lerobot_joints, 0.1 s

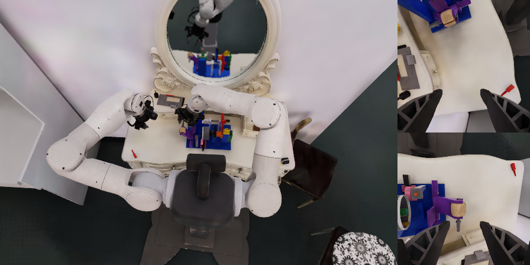R joints 34 -85 -38 -86 25 -27 42, 407 109 201, 0 31 -95, 0 95 31, 46. L joints -69 -23 67 -113 -24 13 -67, 387 291 231, 19 -10 -98, -94 28 -21, 56. Camera -199 12 1242, 47 2 -88, 6 -100 1
{"right_j1.pos": 34.1, "right_j2.pos": -85.0, "right_j3.pos": -38.0, "right_j4.pos": -85.6, "right_j5.pos": 24.9, "right_j6.pos": -27.4, "right_j7.pos": 41.6, "right_grip.pos": 56, "left_j1.pos": -69.3, "left_j2.pos": -23.5, "left_j3.pos": 67.4, "left_j4.pos": -113.5, "left_j5.pos": -23.6, "left_j6.pos": 13.0, "left_j7.pos": -67.3, "left_grip.pos": 68}

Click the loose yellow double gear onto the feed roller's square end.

{"right_j1.pos": 34.2, "right_j2.pos": -84.7, "right_j3.pos": -38.2, "right_j4.pos": -85.7, "right_j5.pos": 24.9, "right_j6.pos": -27.4, "right_j7.pos": 41.7, "right_grip.pos": 57, "left_j1.pos": -69.3, "left_j2.pos": -23.5, "left_j3.pos": 67.4, "left_j4.pos": -113.5, "left_j5.pos": -23.6, "left_j6.pos": 13.0, "left_j7.pos": -67.3, "left_grip.pos": 68}
